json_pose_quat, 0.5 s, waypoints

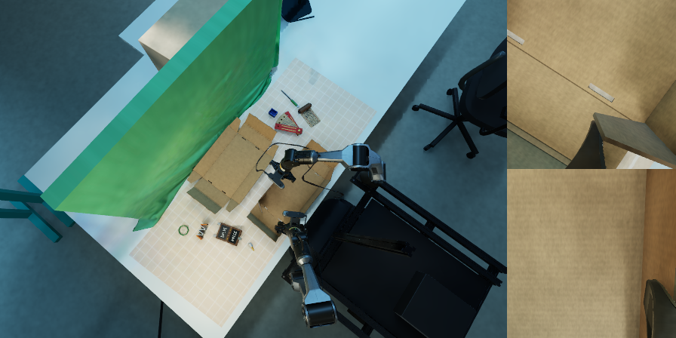R 348 -7 48, -2 22 -97, 100 -2 -3, 2. L 171 152 52, 18 -15 -97, -85 -53 -8, 69. Camera 319 238 1218, 13 -16 -98, -78 -63 0
{"right": {"position": [0.348, -0.007, 0.048], "rotation": [0.088, -0.711, -0.695, -0.069], "gripper": 0.002}, "left": {"position": [0.171, 0.152, 0.052], "rotation": [0.020, 0.867, -0.485, 0.114], "gripper": 0.069}}

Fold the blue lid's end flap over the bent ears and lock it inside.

{"right": {"position": [0.336, -0.008, 0.041], "rotation": [0.096, -0.701, -0.705, -0.046], "gripper": 0.000}, "left": {"position": [0.175, 0.145, 0.056], "rotation": [0.026, 0.867, -0.481, 0.126], "gripper": 0.068}}
